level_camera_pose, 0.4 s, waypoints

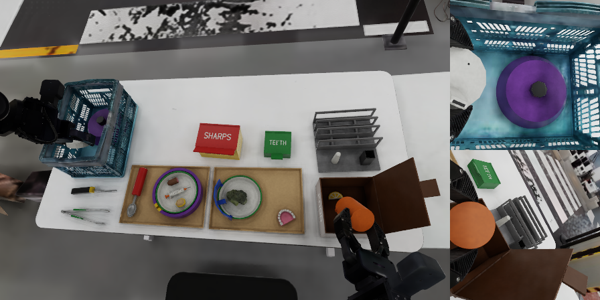R 199 706 124, 10 50 86, 86 39 -33, 55. L -599 739 401, -16 97 21, 99 16 -2, 72. Camera 858, -15 90 41, 99 16 0
R550677281510550586586539467055 L350685350484597521599516498072

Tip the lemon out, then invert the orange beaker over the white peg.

R549675284515561578584533458040 L350697349484597520599517498055
